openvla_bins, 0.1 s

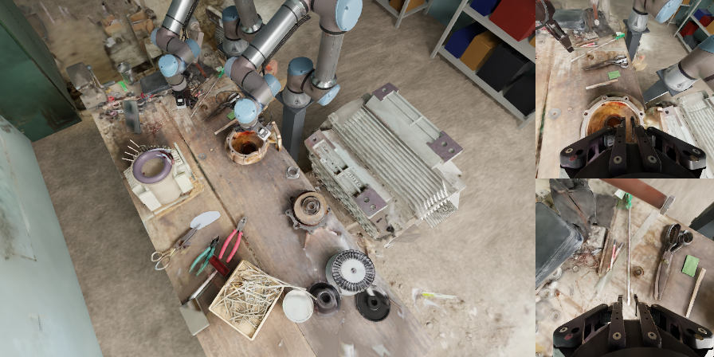R -384 -357 1570, 5 34 94, 91 37 -18, 23. L -73 -220 1392, 1 5 100, 94 -34 0, 12. Camera 1314, 1 -45 -89

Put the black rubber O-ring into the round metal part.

128 128 129 128 128 128 67 128 128 128 128 128 128 34
